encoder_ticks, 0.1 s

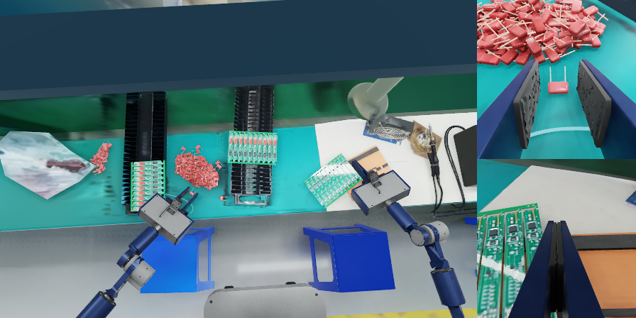R joints -71 56 70 -80 56 31 -22, 657 -327 32, 81 31 -50, 36 -93 1, 0. L joints -108 -56 139 -93 -34 25 -3, 595 244 18, 63 -54 -56, -65 -76 0, 28. Camera 446 88 1162, 22 -1 -97, -6 -100 0
1241,2686,2843,1139,2684,2398,1797,0,817,1407,3633,990,1667,2336,2013,28

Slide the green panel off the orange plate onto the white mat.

1227,2694,2850,1113,2645,2409,1833,0,817,1407,3633,990,1667,2336,2013,27
